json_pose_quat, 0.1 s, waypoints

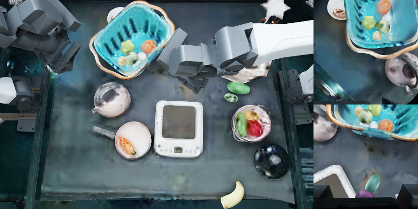R 14 -81 154, 29 31 -91, 84 -53 9, 36. L 79 299 171, 27 -30 -91, -76 -65 0, 62. Camera -233 30 801, 27 -1 -96, -3 -100 0
{"right": {"position": [0.014, -0.081, 0.154], "rotation": [0.064, -0.851, -0.479, -0.206], "gripper": 0.036}, "left": {"position": [0.079, 0.299, 0.171], "rotation": [0.084, 0.889, -0.409, 0.189], "gripper": 0.062}}

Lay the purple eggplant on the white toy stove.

{"right": {"position": [-0.071, -0.047, 0.133], "rotation": [0.041, -0.854, -0.472, -0.213], "gripper": 0.000}, "left": {"position": [0.079, 0.299, 0.172], "rotation": [0.084, 0.887, -0.413, 0.188]}}
